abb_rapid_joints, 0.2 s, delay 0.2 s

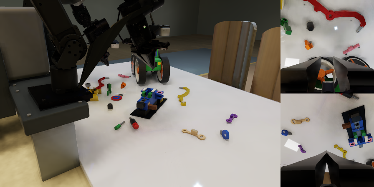R joints -6 65 30 -27 -3 -11, 255 -272 227, 44 2 -90, -8 100 -2, 0. L joints -15 105 40 2 -12 2, 347 192 133, 45 9 -89, 21 95 21, 23. Camera -146 -737 383, 56 74 -37, 79 -61 0
T_ROB_R: MoveAbsJ [-5.9,65.3,30.3,-27.0,-3.1,-10.8], vmax, fine, tool0;
T_ROB_R: g_MoveTo 0.0;
T_ROB_L: MoveAbsJ [-14.9,104.7,40.4,2.2,-11.7,1.8], vmax, fine, tool0;
T_ROB_L: g_MoveTo 23.2;

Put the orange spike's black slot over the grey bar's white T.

T_ROB_R: MoveAbsJ [-6.4,64.6,29.6,-27.8,-2.7,-10.5], vmax, fine, tool0;
T_ROB_L: MoveAbsJ [-23.5,118.6,43.6,14.9,-19.5,-23.6], vmax, fine, tool0;
T_ROB_L: g_MoveTo 24.2;
